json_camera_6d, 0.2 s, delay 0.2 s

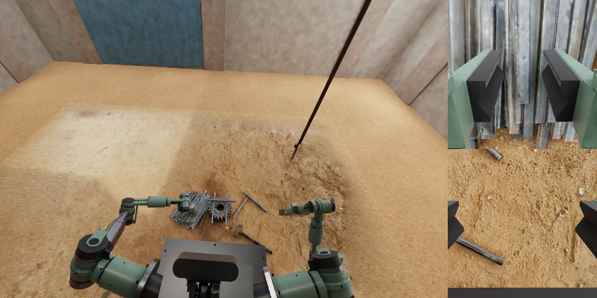R 409 414 1159, -3 43 90, 100 7 0, 75. L -239 486 1404, 2 59 81, 90 34 -27, 30. Camera 1422, 3 -67 -74
{"right": {"position": [0.409, 0.414, 1.159], "rotation": [0.063, -0.900, 0.432, 0.998, 0.067, -0.004], "gripper": 0.075}, "left": {"position": [-0.239, 0.486, 1.404], "rotation": [0.433, -0.736, 0.520, 0.901, 0.338, -0.272], "gripper": 0.030}}

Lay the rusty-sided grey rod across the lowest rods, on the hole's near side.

{"right": {"position": [0.409, 0.414, 1.159], "rotation": [0.063, -0.900, 0.431, 0.998, 0.067, -0.006], "gripper": 0.075}, "left": {"position": [-0.239, 0.490, 1.408], "rotation": [0.434, -0.735, 0.521, 0.900, 0.340, -0.272], "gripper": 0.031}}
